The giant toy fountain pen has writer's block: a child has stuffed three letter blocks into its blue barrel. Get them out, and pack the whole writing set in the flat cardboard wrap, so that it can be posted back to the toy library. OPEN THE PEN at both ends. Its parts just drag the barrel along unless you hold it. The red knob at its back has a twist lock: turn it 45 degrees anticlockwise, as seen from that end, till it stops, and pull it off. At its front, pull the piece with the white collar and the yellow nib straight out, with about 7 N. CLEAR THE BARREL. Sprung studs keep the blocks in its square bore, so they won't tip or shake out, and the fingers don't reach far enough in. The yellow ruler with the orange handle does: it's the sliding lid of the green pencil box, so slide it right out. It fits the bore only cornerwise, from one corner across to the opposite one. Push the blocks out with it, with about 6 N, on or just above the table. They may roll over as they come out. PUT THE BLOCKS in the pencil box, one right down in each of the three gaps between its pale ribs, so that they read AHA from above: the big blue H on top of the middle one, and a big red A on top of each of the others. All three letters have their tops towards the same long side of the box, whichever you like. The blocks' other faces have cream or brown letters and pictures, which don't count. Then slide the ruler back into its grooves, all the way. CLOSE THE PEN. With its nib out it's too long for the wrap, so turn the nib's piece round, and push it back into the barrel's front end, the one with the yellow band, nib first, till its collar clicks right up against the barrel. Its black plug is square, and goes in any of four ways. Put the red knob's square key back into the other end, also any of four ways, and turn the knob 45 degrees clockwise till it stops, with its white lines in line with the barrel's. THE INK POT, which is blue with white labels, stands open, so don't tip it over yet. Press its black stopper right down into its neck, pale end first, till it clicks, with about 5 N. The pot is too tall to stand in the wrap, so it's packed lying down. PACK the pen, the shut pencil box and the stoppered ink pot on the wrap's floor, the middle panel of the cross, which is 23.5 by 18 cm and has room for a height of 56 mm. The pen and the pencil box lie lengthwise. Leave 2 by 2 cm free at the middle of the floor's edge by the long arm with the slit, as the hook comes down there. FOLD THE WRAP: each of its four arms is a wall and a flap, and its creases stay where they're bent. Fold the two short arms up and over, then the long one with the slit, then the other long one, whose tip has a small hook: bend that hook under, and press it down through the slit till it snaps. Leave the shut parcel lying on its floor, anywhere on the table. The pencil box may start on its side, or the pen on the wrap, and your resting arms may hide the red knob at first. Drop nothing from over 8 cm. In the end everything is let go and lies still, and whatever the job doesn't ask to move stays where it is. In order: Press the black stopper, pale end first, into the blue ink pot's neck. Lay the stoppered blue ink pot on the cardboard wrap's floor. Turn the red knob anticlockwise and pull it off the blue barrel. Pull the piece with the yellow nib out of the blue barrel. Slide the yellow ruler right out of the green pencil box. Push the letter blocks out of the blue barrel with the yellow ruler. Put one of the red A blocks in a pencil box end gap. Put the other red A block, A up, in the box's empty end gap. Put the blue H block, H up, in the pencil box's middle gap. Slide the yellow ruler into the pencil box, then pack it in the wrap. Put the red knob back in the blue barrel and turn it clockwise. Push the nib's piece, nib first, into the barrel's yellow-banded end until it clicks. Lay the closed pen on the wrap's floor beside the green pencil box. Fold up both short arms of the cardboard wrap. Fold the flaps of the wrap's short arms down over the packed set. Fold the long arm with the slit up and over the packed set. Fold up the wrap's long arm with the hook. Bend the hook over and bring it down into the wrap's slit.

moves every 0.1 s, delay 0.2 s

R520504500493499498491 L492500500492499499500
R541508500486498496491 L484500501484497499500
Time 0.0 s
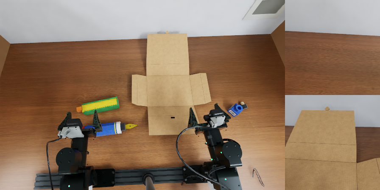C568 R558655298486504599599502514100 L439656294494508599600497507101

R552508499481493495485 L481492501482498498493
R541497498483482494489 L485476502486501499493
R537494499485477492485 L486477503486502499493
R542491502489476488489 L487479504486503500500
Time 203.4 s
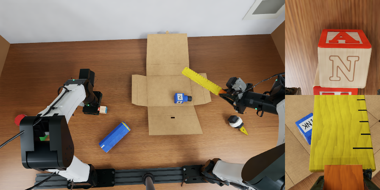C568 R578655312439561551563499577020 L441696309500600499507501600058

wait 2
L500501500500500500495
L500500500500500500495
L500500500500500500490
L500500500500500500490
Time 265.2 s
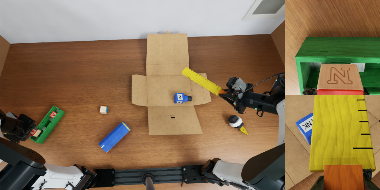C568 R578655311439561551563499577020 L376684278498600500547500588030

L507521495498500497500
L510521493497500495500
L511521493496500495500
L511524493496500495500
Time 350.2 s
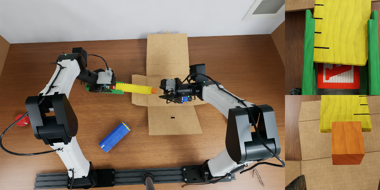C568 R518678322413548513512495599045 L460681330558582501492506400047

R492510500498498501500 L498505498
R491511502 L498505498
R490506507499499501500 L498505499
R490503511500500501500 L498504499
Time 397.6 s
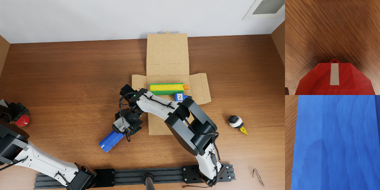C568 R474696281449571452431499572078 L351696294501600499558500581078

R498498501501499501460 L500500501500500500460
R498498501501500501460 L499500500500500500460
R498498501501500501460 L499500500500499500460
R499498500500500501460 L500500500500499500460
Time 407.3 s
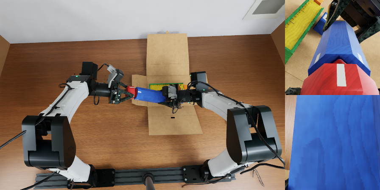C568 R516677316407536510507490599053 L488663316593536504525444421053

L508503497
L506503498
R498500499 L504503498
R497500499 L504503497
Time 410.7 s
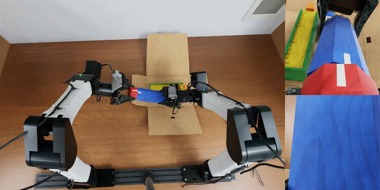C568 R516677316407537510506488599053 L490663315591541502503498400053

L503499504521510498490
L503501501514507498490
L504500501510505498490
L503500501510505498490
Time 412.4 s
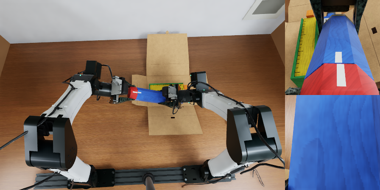C568 R516677315407537510506488599053 L489664315591541502496515401053

L503500501508505498521
R505501505505501499490 L495502504
R506502506507501498490 L493503505
R505502506507500498490 L493503506497497500500
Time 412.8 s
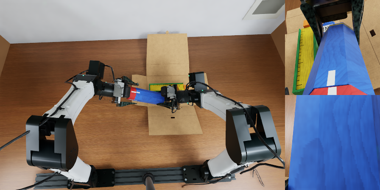C568 R515677314407535507506496600053 L492663314592539500489526404078

R501502507506498491490 L474498508489491502500
R498502509505495484490 L455494510481486505500
R496503513508493479490 L450487512484483509500
R496506515511491476490 L454484514493484513500
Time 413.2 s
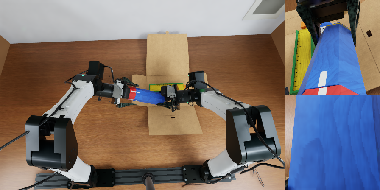C568 R514675313408539503504502600053 L489662312592539498491515402078

R498513514511491475490 L467495504493485518500
R500518515509491474490 L475499498492485521500
R502521513508492476490 L476500496488482523500
R504521513507492478490 L475506494485480524500
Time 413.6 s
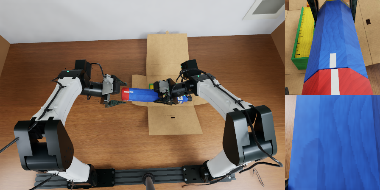C568 R510672315417556496496501600053 L480659313586550506501510401078

R507520511507494484490 L476504499487480521500
R508519510508496490490 L478499503490481519500
R509518507506497493490 L485502503494489512500
R508517506505497494490 L492506504498496506500
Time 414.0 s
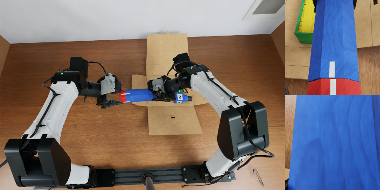C568 R509673317426567494492500600053 L476659312574566511511504401078

R507516505505496495490 L494504504499498503500
R507516505505496495490 L493503504499497503500
R507515505505496495490 L492503504498496503500
R507515505504497495490 L492503504498496503500
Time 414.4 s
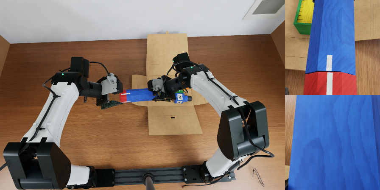C568 R509673317426568494492499600053 L476659312572568511511505401078

R507515505504497495490 L492503504497495503500
R507515505504497495490 L491503504497495503500
R507515505504497495490 L491503504497495503500
R507515505504497496490 L491503504497495502500
R507515505504497496490 L491503504497495502500
R506513504504497496490 L491503504497495503500
R506511504504497497490 L491503504497495503500
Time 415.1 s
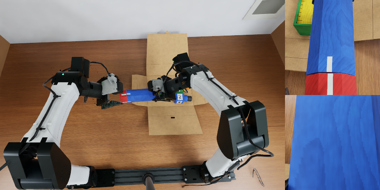C568 R510674317427568494491499600053 L476659312572568511510505401078

R505510504504497497490 L491503504497495502500
R505510504503497497490 L491503504497495502500
R505510504503498497490 L491503504497495503500
R505510504503498497490 L491503504497495503500
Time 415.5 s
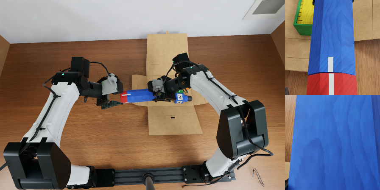C568 R510674317428569494491498600053 L476659312572568511510505401078

R505510504503498497490 L491503504497495502500
R505510504503498497490 L491503504497495502500
R505509504503498497490 L491503504497495503500
R505509504503498497490 L491503504497495502500
R505509504503498497490 L491503504497495502500
R505509504503498497490 L491503504497495502500
R505509504503498498490 L491503504497495502500
R504508503503498498490 L491503504497495502500
R503505503502498499490 L492503504497495502500
R503503502 L493502504497496502500
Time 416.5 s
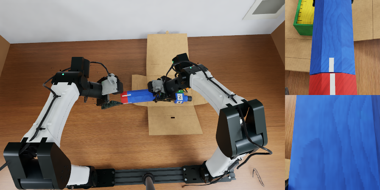C568 R510676318429570494489498599053 L476660312572568511510505401078

R502503502 L494502503498496502500
R502503502 L495501503498497501500
R502503502 L495501503498497501500
R502503502 L495500503499497501500
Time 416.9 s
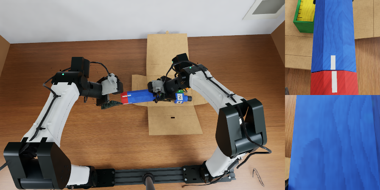C568 R510676318429570494489497599053 L476660312571569511511505401078

R502502502 L495500503499497501500
R502502502 L495500503498497501500
R502502501 L496500503499497501500
R502502501 L496500503
R502502501 L496500503
R502502501 L496500503
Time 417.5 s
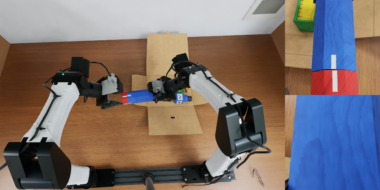C568 R510676318429570494488497599053 L476660312571570511512504401078

R502502501 L496500503
R502502501 L496500503
R502501501 L496500503
L496500502
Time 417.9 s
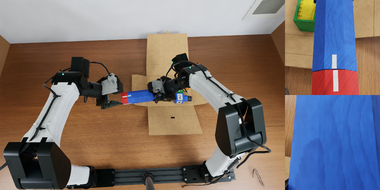C568 R510677318429570494487496599053 L475660312571570511512504401078

L497499502
L499499502
hold
hold
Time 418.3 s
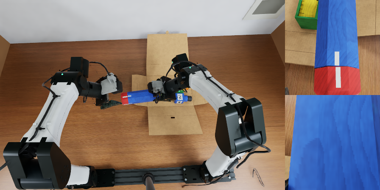C568 R510677318429570494487496599053 L475660313570570512514503401078

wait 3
L509511499499501500500
L518522498
L519527493495501500500
L523534487491501500500
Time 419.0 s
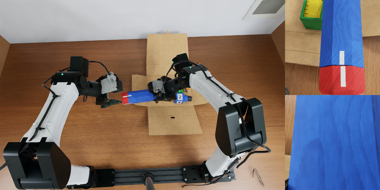C568 R511677318429570494488496599053 L476661316570569516514509401078

L523534491493500500500
L518528490493500500500
L516526488492499501500
L515524490494499501500
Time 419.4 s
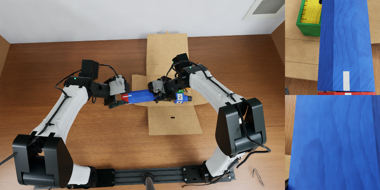C568 R511677318429570494488496599053 L483669315571570514513506401078

L512520490495500501500
L509520489494500501500
L509518491495500501500
L511519491495500501500
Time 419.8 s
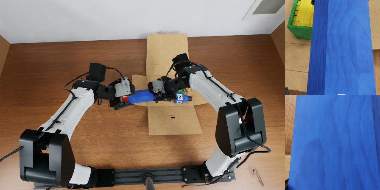C568 R511677318429570494488496599053 L486673316570570514514506401078

L511519489494501501500
L508517489494501501500
L504510493497500500500
L501503497
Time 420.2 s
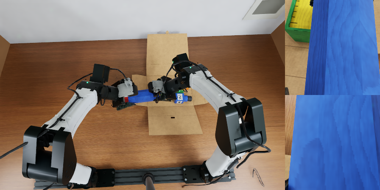C568 R511677318429570494488496599053 L488675316570570514514505401078

L501503496
L501503495
L501503495
L501503495
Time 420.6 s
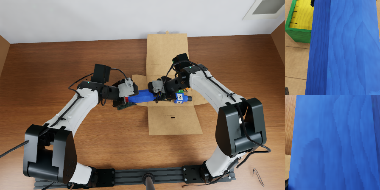C568 R511677318429570494488496599053 L489675316570570514515505401078

L501503495
L501503495
L501503495
L501503497
L501502498
L501502498
L501501498
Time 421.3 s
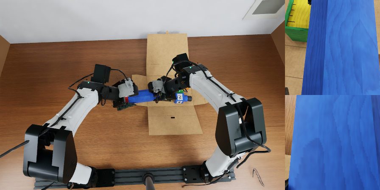C568 R511677318429570494488496599053 L488676316570570513515504401078

L501501498
L501501498
L501501498
L501501498
L501501498
L501501498
L501501498
hold
L501501499500500500460
L501501499500500500460
L501501499500500500460
L501501499500500500460
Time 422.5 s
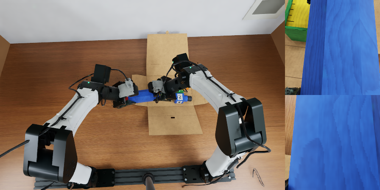C568 R511677318429570494488496599053 L489676316570570513515504401053

L500501499500500500460
L500501499500500500460
R499500500500500500528
R499500500500500500528
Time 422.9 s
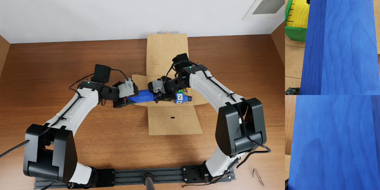C568 R511677318429570494488496599053 L489676316570570513515504401053

R500500500500500500522
R500502499 L501498501
R500502499 L501497501
R501502499 L501497501
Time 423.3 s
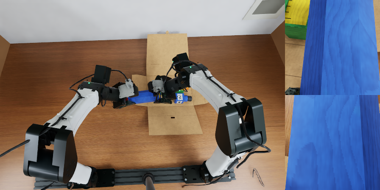C568 R510676319429570494488496599079 L488677315569571513515503401053

R514487503502501499500 L501497501
R527471508503501500500 L501497501
R534471508499508497500 L501497501
R531477506497513494500 L501497501
R527491493489519491500 L501497501
R527500487483524488500 L501497501
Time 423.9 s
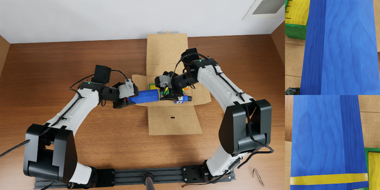C568 R519670321429571496495501600079 L488677315569571513515503401053

R529504485479528487500 L501497501
R531508483477531487500 L501497501
R531508484477532487500 L501498501
R531507484478533487500 L501498500
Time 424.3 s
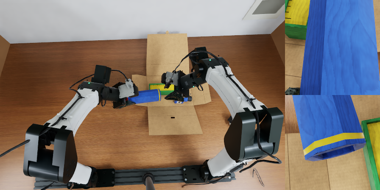C568 R526668319435576500520517596079 L488677315569571513515503401053

R531506485479533487500 L501498500
R531506484479533487500 L501498500
R531506484479534487500 L501498500
R531507484479534488500 L501498500
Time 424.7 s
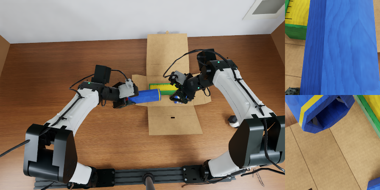C568 R534668317442582503550533580079 L488677315569571513515503401053

R531507484480535488500 L501498500
R531507484481535488500 L501498500
R531507483481535488500 L501498500
R532506483482535488500
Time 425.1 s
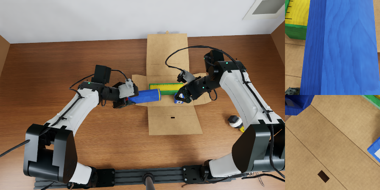C568 R542667315450587505575541552079 L488677315569571513515503401053

R532507483482536488500
R532507483483536488500
R532506483483536488500
R532506483484537488500
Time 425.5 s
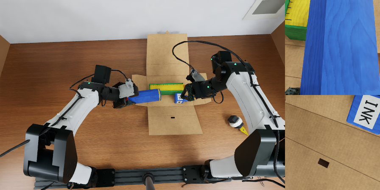C568 R550667313459591505590540516079 L489677315570570513515503401053

R532506484485537487500
R532505483486537487500
R533501486487537488500
R534497491490538488500
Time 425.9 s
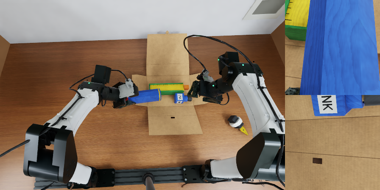C568 R558667311467594506592533478079 L489676315570570513515503401053

R534497491491538487500
R533496491491538487500
R534495490492538487500
R535495491492538486500
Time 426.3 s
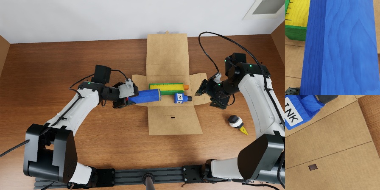C568 R565667309475597504579523443079 L489676315570570513515503401053

R535495491493538486500
R535495491493538485500
R535499489492538485500
R536503489491538485500
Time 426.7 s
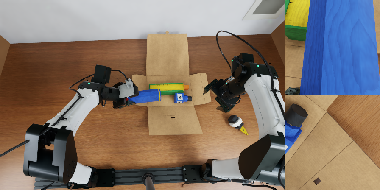C568 R573667307484599502554510416079 L489676315570570513515503401053

R536503489491539485500
R536502489492539485500
R536502489492538485500
R536502488492538484500
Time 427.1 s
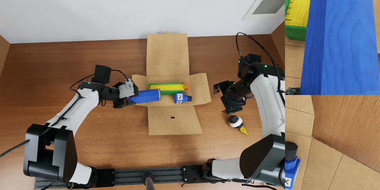C568 R582667305492600499520501402079 L489676315570570513515503401053

R535502488493538484500
R535501487493538483500
R534501487493538483500
R533501488494538483500
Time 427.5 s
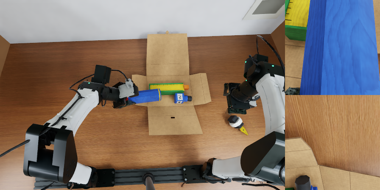C568 R590667303500600495483495402079 L489676315570570513515503401053

R531502488495538482500
R529502487495538482500
R530510484494532484500
R533517480493526486500
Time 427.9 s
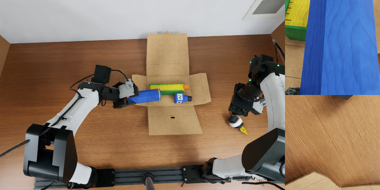C568 R596667301507599490448495415079 L489676315570570513515503401053

R527522480493516489500
R518527481493507492500
R508518484494503494500
R505507486495501494500
